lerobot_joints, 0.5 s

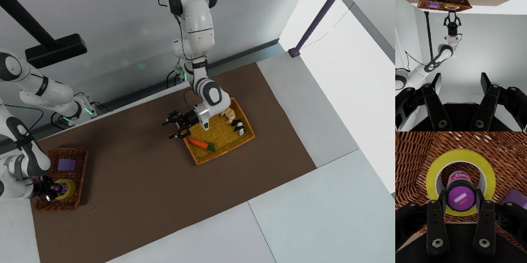R joints -21 -5 4 -135 1 129 67, 467 -553 92, 0 0 -100, -99 -11 0, 43. L joints -13 -10 -3 -143 -102 102 -45, 454 100 278, 12 -99 0, 99 12 -1, 70. Camera 767 131 1204, -26 11 -96, 38 92 0
{"right_j1.pos": -21.4, "right_j2.pos": -5.3, "right_j3.pos": 3.8, "right_j4.pos": -135.3, "right_j5.pos": 0.9, "right_j6.pos": 129.4, "right_j7.pos": 66.8, "right_grip.pos": 49, "left_j1.pos": -13.2, "left_j2.pos": -9.9, "left_j3.pos": -3.0, "left_j4.pos": -143.1, "left_j5.pos": -102.0, "left_j6.pos": 101.5, "left_j7.pos": -45.5, "left_grip.pos": 79}

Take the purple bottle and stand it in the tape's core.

{"right_j1.pos": -21.3, "right_j2.pos": -4.2, "right_j3.pos": 3.9, "right_j4.pos": -136.0, "right_j5.pos": 0.7, "right_j6.pos": 131.7, "right_j7.pos": 67.0, "right_grip.pos": 3, "left_j1.pos": -13.2, "left_j2.pos": -9.9, "left_j3.pos": -3.1, "left_j4.pos": -143.1, "left_j5.pos": -102.0, "left_j6.pos": 101.5, "left_j7.pos": -45.5, "left_grip.pos": 80}
